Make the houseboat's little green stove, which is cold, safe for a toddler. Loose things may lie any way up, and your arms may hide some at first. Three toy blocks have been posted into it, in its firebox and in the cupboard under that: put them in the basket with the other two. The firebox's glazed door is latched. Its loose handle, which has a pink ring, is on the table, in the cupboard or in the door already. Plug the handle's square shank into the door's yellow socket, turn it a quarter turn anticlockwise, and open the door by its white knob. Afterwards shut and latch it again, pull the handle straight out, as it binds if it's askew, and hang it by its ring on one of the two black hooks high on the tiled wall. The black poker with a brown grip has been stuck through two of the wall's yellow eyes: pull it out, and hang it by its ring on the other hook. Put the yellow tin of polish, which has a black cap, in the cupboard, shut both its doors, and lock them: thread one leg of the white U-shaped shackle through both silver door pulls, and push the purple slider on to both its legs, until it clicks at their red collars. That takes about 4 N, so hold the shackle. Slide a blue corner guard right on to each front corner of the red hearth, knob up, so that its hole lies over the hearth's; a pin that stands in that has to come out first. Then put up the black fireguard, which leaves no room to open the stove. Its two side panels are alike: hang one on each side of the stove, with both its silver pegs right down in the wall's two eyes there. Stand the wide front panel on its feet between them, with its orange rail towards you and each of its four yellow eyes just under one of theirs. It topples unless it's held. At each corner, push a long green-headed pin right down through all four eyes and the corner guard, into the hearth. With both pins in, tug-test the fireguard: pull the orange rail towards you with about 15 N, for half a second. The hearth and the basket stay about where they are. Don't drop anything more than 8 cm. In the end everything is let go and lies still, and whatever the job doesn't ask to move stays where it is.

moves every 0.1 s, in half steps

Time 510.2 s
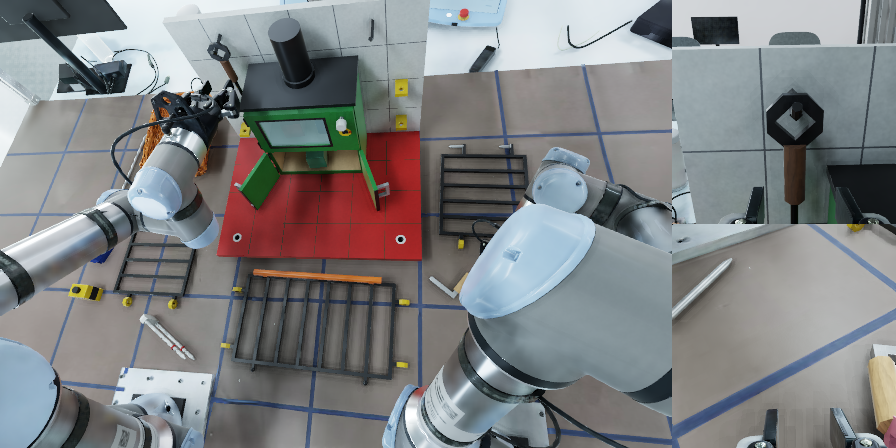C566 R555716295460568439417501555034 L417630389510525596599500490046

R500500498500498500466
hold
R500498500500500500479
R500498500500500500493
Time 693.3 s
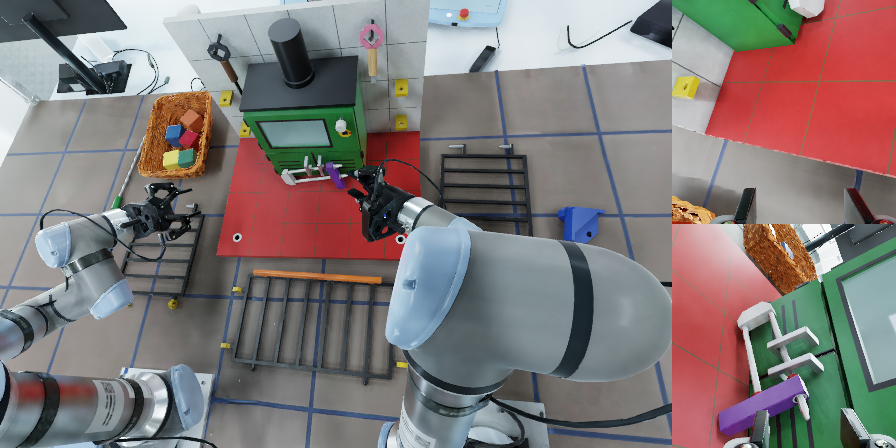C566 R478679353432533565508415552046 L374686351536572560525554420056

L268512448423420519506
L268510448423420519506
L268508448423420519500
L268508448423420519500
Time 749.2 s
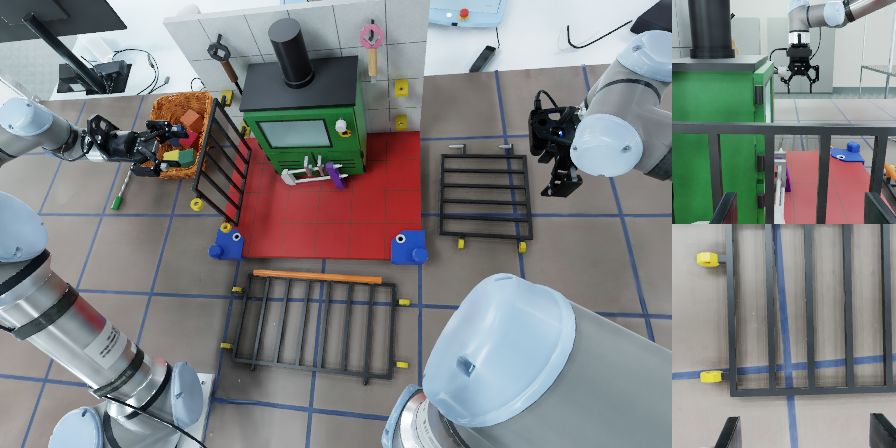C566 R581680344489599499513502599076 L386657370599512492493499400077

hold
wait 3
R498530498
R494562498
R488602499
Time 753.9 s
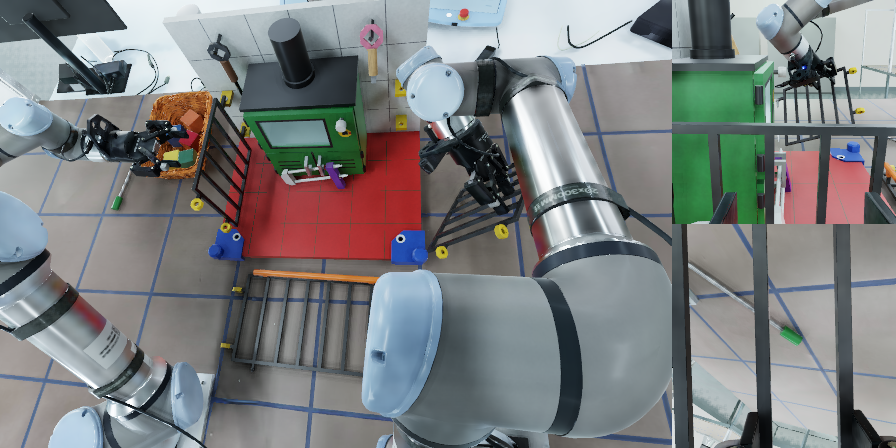C566 R556665325556558441547536581055 L386657370599512492493499400077

R423422513501458422490
R419426525507452425490
R416432533514446429490
R410438542518440435490
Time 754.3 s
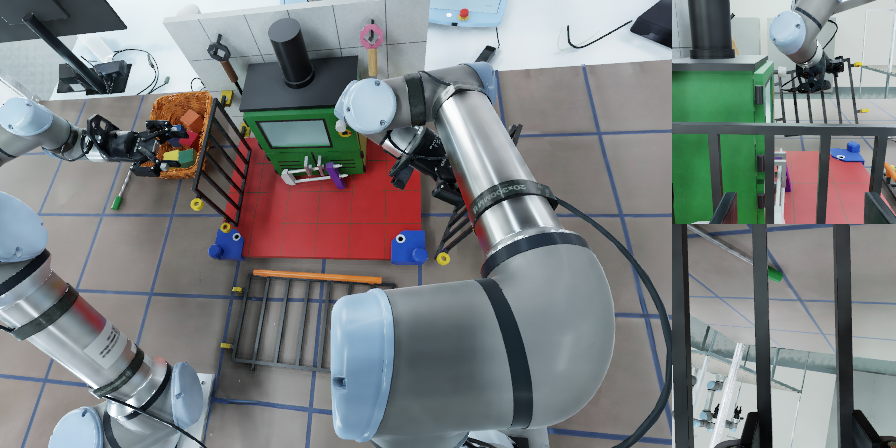C566 R547657327581537455540521589055 L386657370599512492493499400077

R407442550522436440490
R399450556523436448490
R394456563523436456490
R369464578518452469490
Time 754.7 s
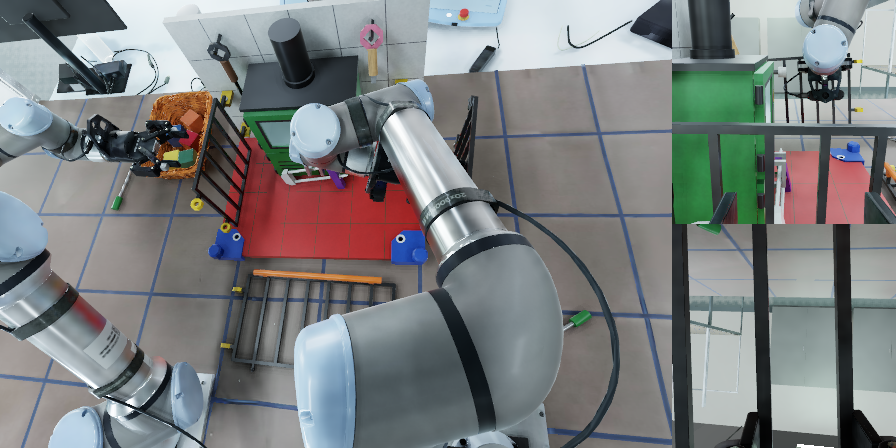C566 R535650333596519481518506598055 L386657370599512492493499400077

R348468594513468481490
R342480596507482490490
R344490594504490496490
R384496567
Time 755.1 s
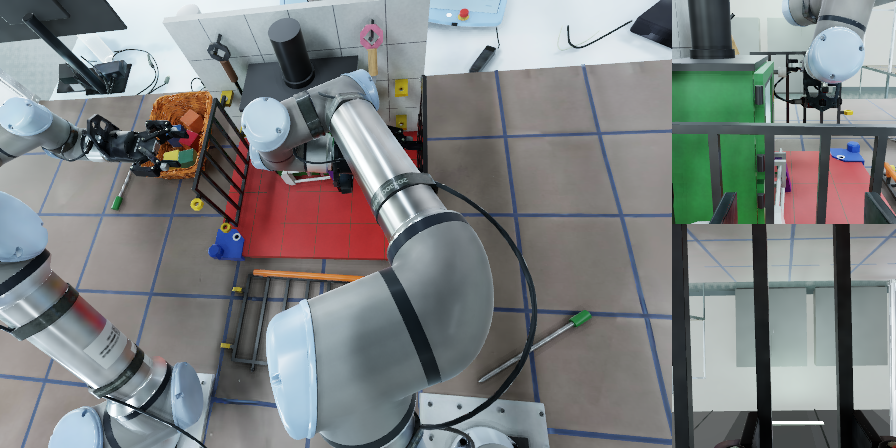C566 R517648345599514492508501600055 L386657370599512492493499400077

R423498543
R457498523
R479498511
R492498504
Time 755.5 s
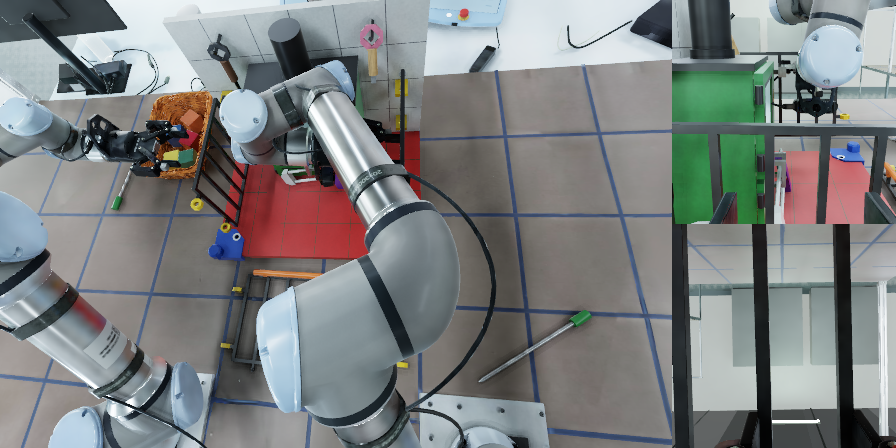C566 R509648349599513493507501600055 L386657370599512492493499400077

hold
R506498498
R508500496
R508500496
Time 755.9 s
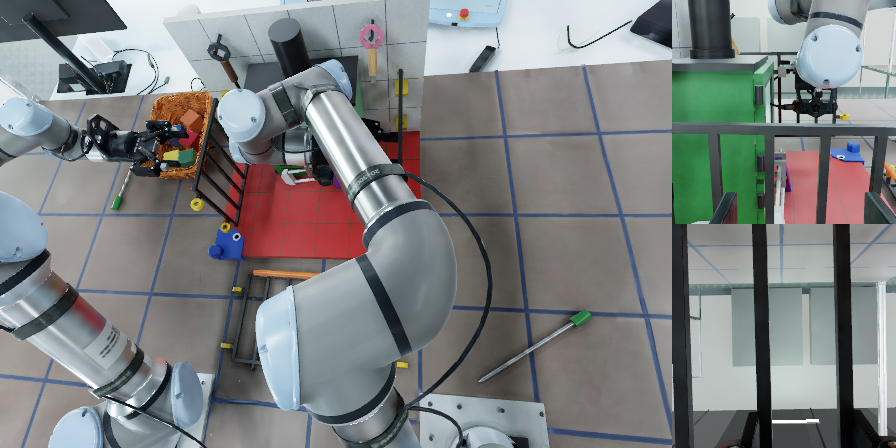C566 R508648349599513493507501600055 L386657370599512492493499400077

R508498496
R506498498
R504498500
hold
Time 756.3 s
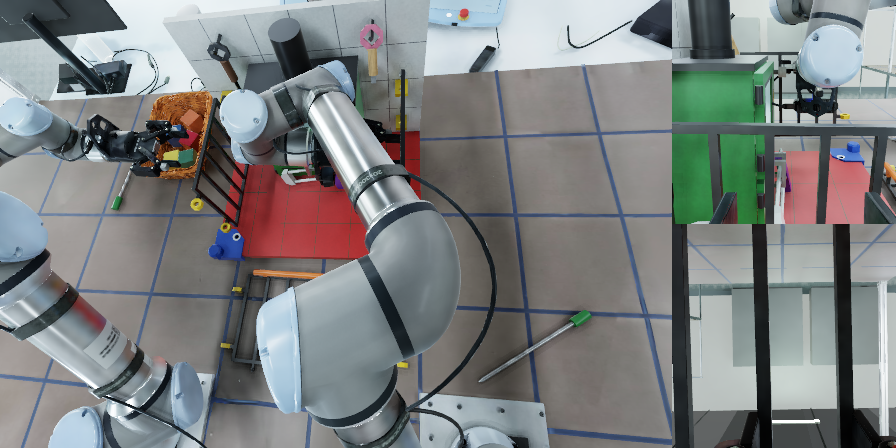C566 R509648349599513493507501600055 L386657370599512492493499400077

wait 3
R496506502
R494512504502500498490
R494514504
R494514504
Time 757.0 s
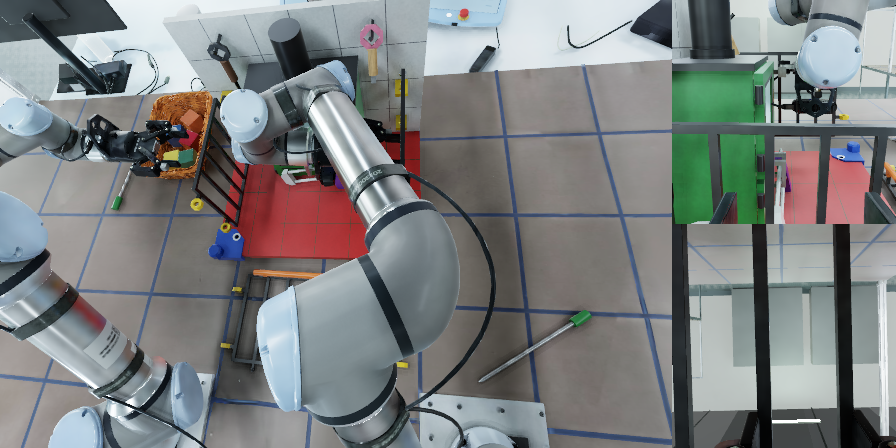C566 R509648349599513493507500600055 L386657370599512492493499400077

R496510502
R498506502
R498504500
R498504500
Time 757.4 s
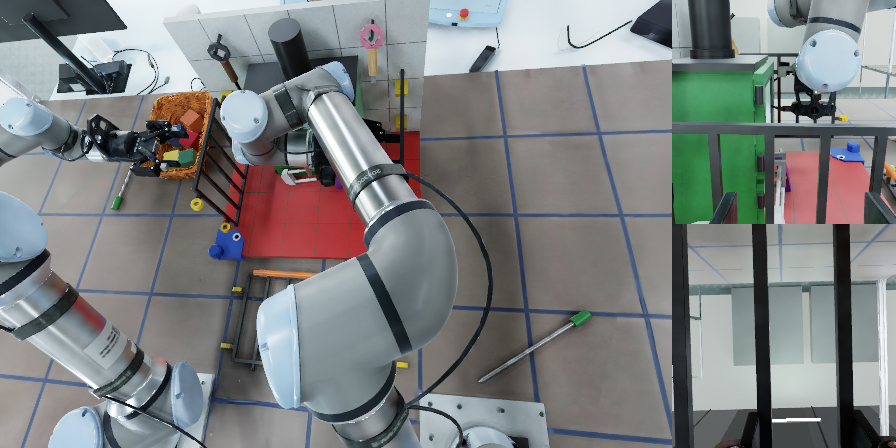C566 R509649350599513493507499600055 L386657370599512492493499400077

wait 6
R500504500
R500510500
R500516500
R500522500
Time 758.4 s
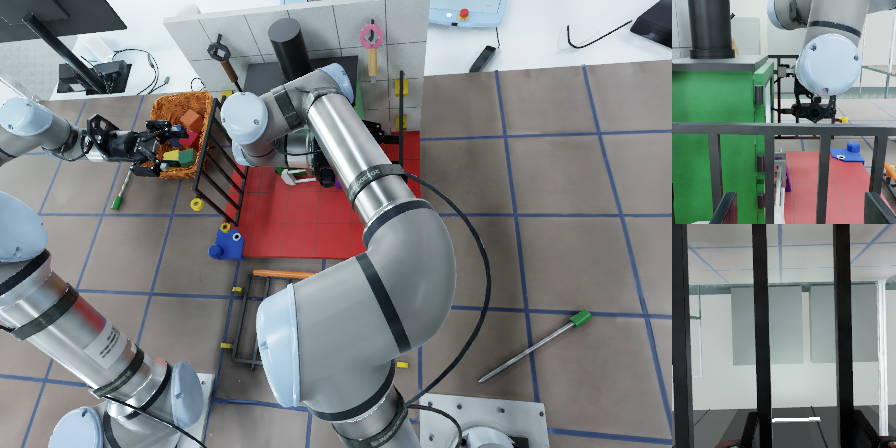C566 R509650350599513493507500600055 L386657370599512492493499400077

R500522500496502500490
R500522502
R500524502
R502524502
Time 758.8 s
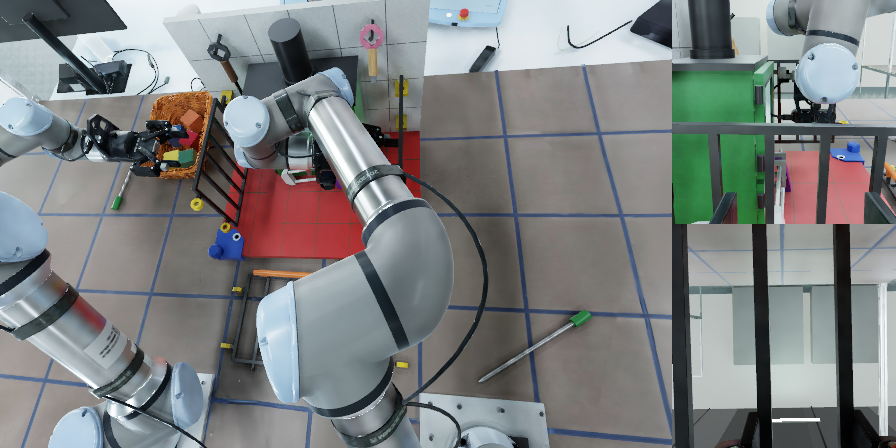C566 R509653350599513493507501600055 L386657370599512492493499400077

R502528502
R502532500
R502532500
R502530500
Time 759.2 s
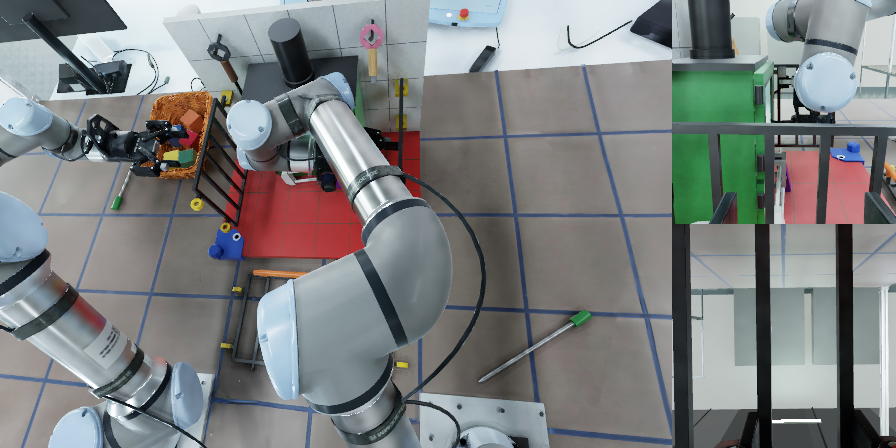C566 R508656350599513492508501600055 L386657370599512492493499400077

R502526500
R502522500
R502516500
R502512500
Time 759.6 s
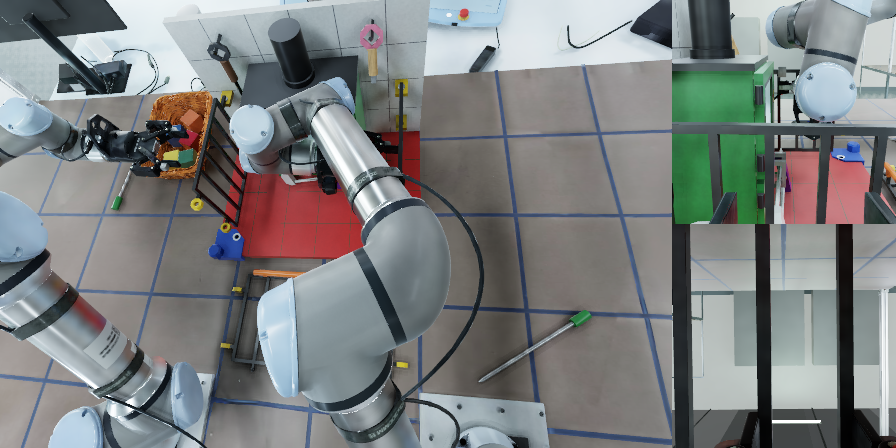C566 R508659350599513492508501600055 L386657370599512492492499400077

R502506500
R502504500
hold
hold
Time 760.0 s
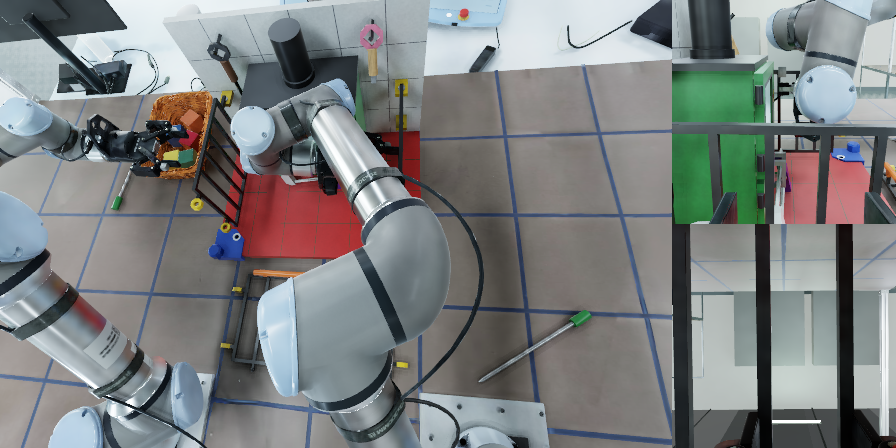C566 R509659350599513492508501600055 L386657370599512492492499400077

hold
hold
R500498500500500500522
R500498500500500500522
R500498500500500500522
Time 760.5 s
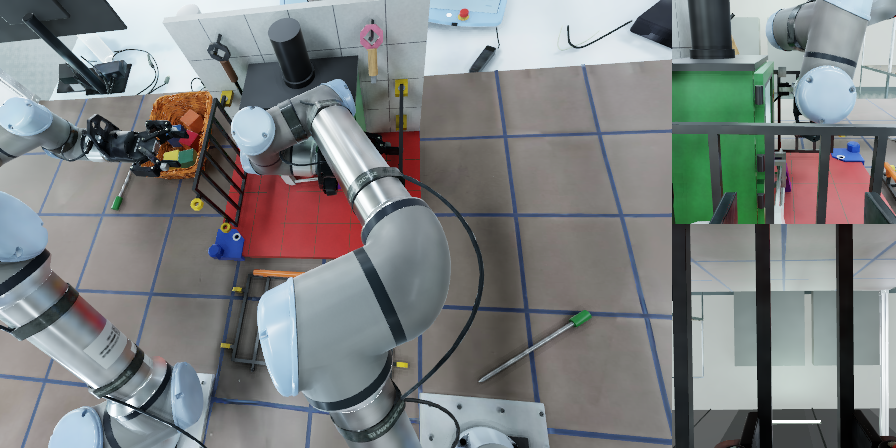C566 R509659350599513492508501600056 L386657370599512492492499400077

R500498500500500500522
R472496502502500500519
R446492503
R404486506
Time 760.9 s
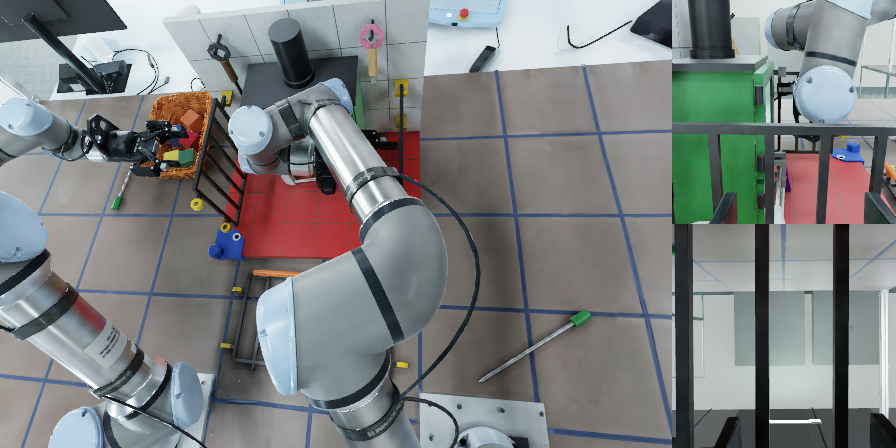C566 R506659350599513492508501600077 L386657370599512492492499400077

R372482508
R392486507
R420490503
R452494501
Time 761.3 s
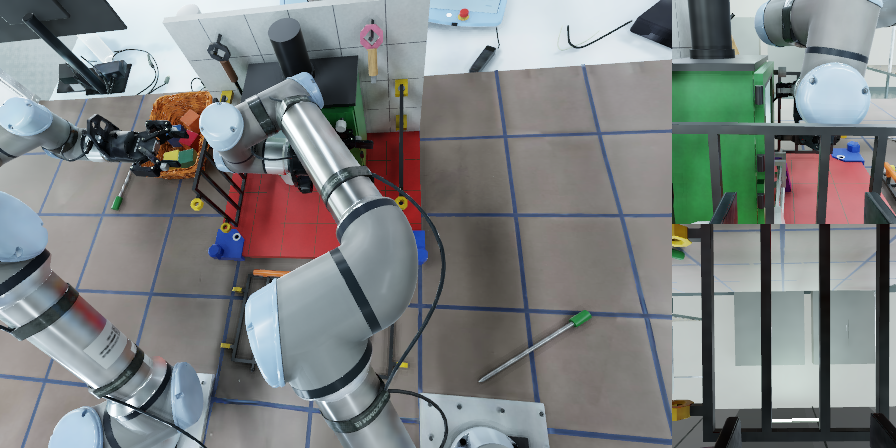C566 R494657351599513492508501600077 L386657370599512492492499400077

R474496500
R486498499
R494498498
hold
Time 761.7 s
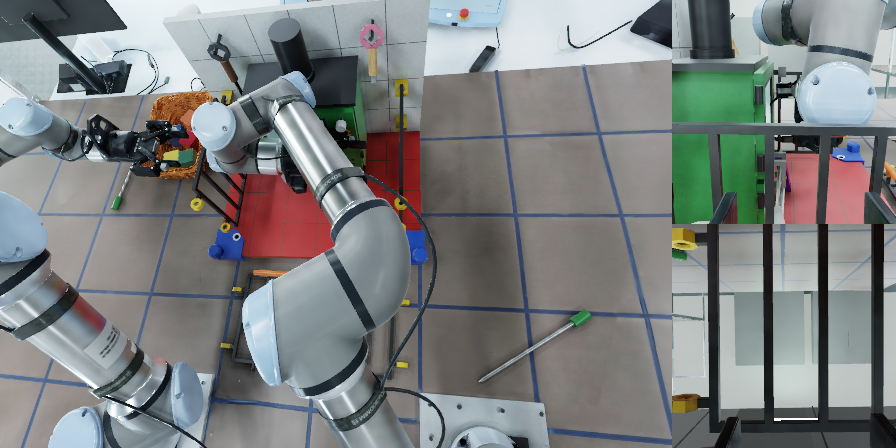C566 R491657351599513492508500600077 L386657370599512492492499400077

hold
R504500500
R504500500
R504500500
R504498502
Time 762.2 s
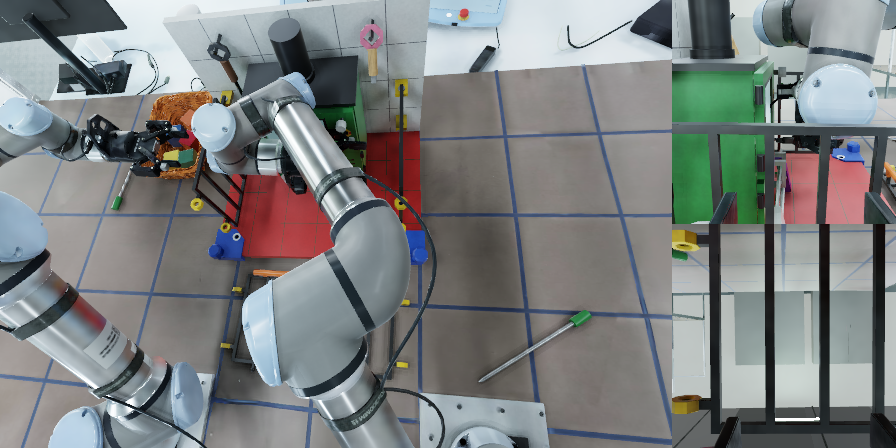C566 R491657351599512492508501600077 L386657370599512492492499400077

R504498502
hold
hold
hold
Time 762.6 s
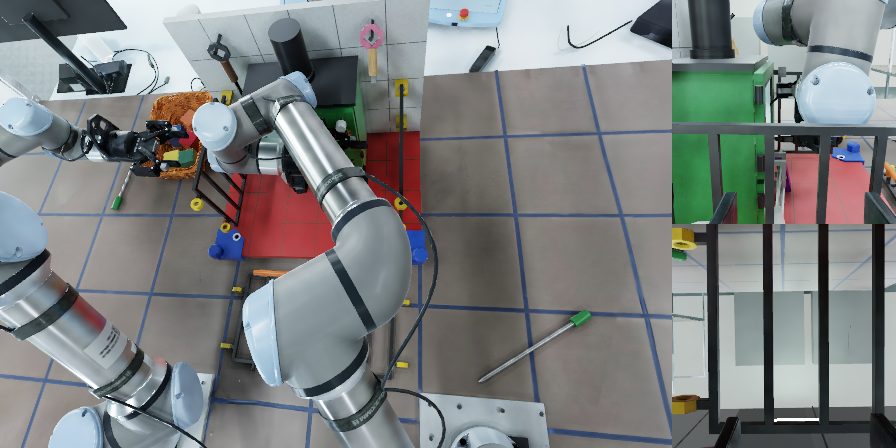C566 R492657351599513492508500600077 L386657370599512492492499400077

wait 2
R496496464500506498500 L517484479493492508500
R494490430500510496500 L531468458487484517500
R490482378506524500500 L552450433478472527500
R490474340512536503500 L569438414472464534500
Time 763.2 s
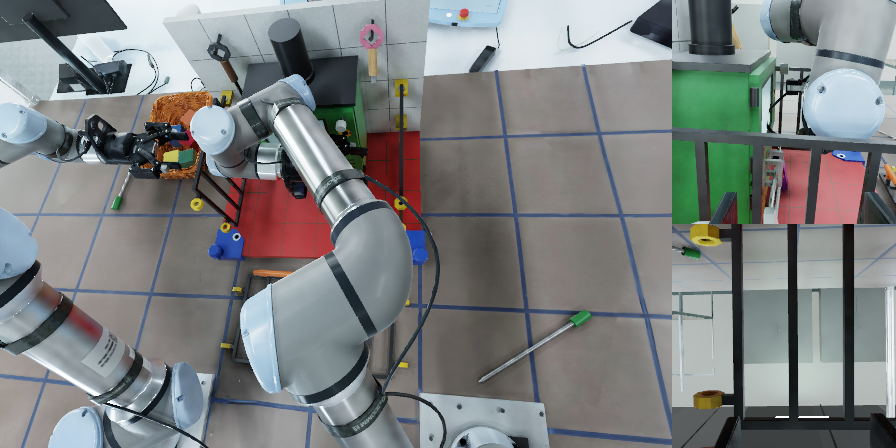C566 R491656344599512488512500599077 L389654366598519497498494400077

R496460314525550512500 L580434399466458540500
R502452302533560518500 L587436390465454542500
R516434303544568525500 L591442384463450544505
R528422308552572529500 L593448380461448547505
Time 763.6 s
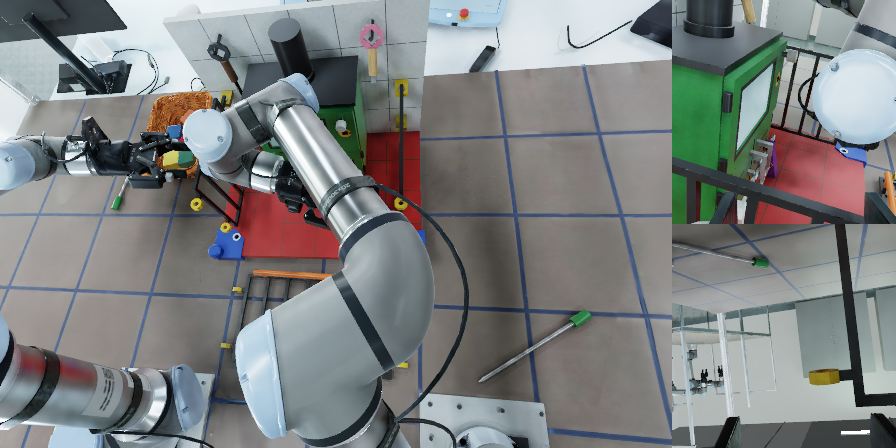C566 R492650321592521468535489593077 L399647354593536510518481404077

R552406330560572536500 L598456372459446549506
R569396349567568540500 L604464363455442553506
R591386380571560546500 L611476353452436559500
R606380403575550551500 L618488342450432563500
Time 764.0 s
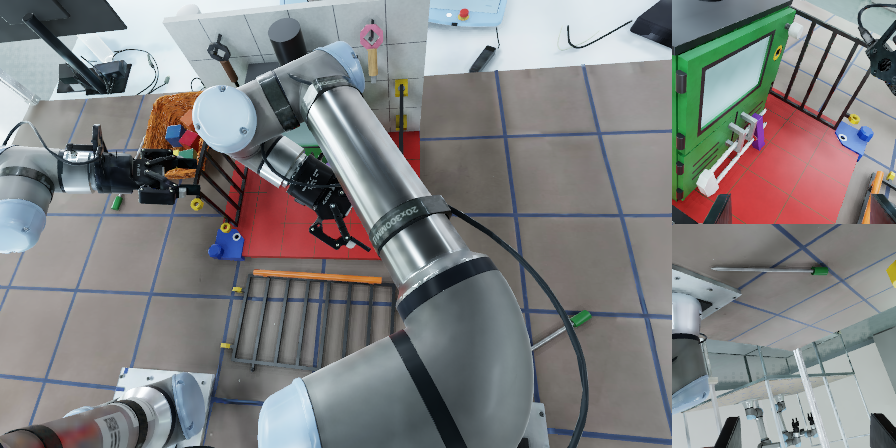C566 R500637302575546453562474574077 L410643339581556519540471413083

R620384428576536559500 L622502334448428565500
R629390448576524565500 L625514328446424569500
R628410464573508572500 L625530328448422569500
R625428476571498576500 L622540328450422569500
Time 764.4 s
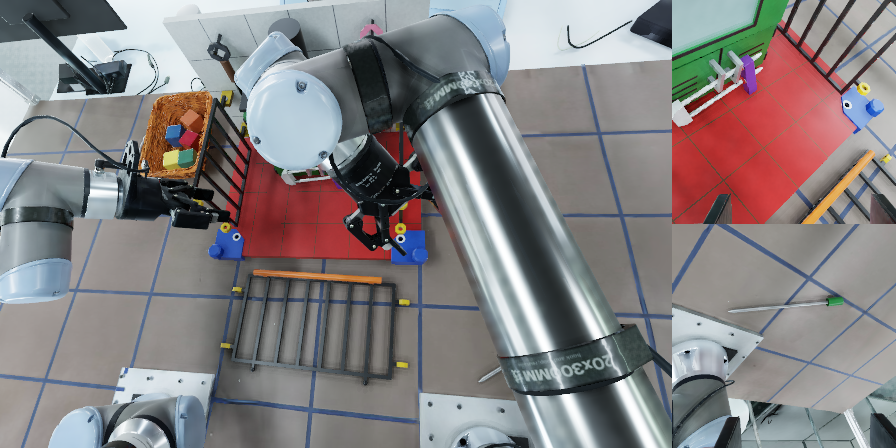C566 R515624295552577464578473557077 L423644322559578521566468432083

R610460489563486580500 L622556330450422569500
R596486498559480584500 L620570330452424569500
R573520507551474585500 L618584334454428567500
R553546515545472583500 L616598336454430567500
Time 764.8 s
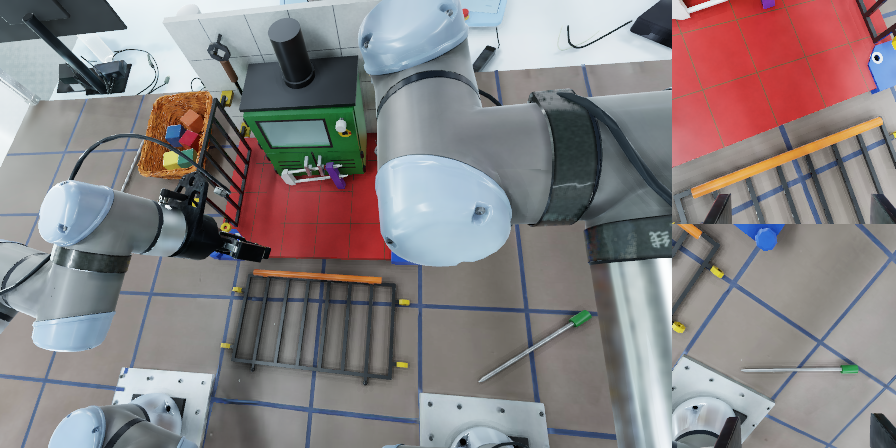C566 R527622294522597487582489557077 L437653302529595515590478462083

R533544516532478562500 L605600353460440559500
R519532515523484541500 L592598372465448552500
R509518509513492523500 L564572410476464538500
R504510506507496512500 L540548441486478525500
